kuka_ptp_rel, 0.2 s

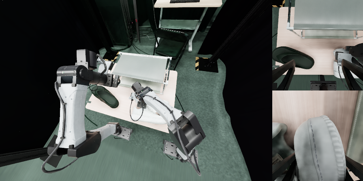R joints 51 113 87 -52 2 -39, 270 92 69, 16 13 -98, 99 -1 16, 79. L joints 14 77 99 -84 6 11, 274 276 316, 49 0 -87, 2 -100 1, 97. Camera 59 3 717, 40 23 -89, 27 -95 -13

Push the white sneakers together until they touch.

R: PTP_REL {A1 0.04, A2 -0.93, A3 1.28, A4 -2.22, A5 -0.02, A6 0.04}
R: GRIP(80.4)
L: GRIP(98.2)
